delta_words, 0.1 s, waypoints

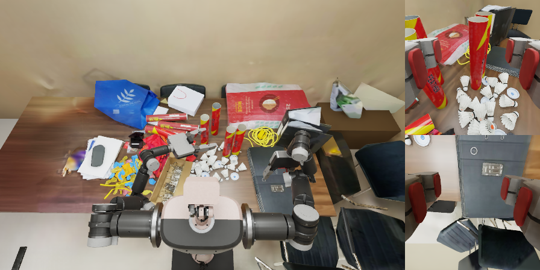R 429 1192 486, 0 100 -3, 100 0 0, 104. L 41 1133 714, 82 34 47, 48 3 -87, 106. Camera 1462, 0 84 55, 100 0 0

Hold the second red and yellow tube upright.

R right 0 tipaway 0 open 2 L right 34 down 9 away 17 tipaway 1 ccw 2 tipright 6
